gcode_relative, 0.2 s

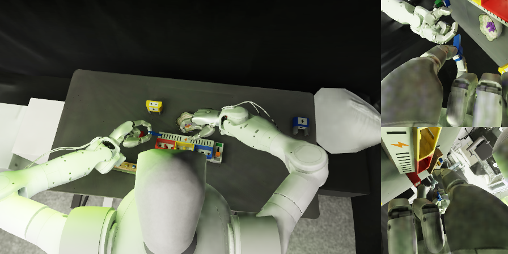R 402 -33 132, -38 58 -72, -81 -59 -5, 24, tips -50 -74 198, -47 -105 197, -29 -73 101, -9 -77 96, 10 -85 87. L 390 111 178, 7 -89 -46, 94 21 -26, 9, tips -40 88 190, -42 105 191, -23 80 98, -2 81 92, 15 86 84. Camera 33 -36 1199, 35 -1 -94, 1 -100 1

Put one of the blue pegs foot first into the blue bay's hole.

T1 G91 G1 X8.8 Y-2.4 Z5.6 A5.6 B11.3 C-7.4 S26.0
T2 G91 G1 X20.0 Y-38.1 Z-6.0 A-13.5 B3.3 C5.4 S0.0
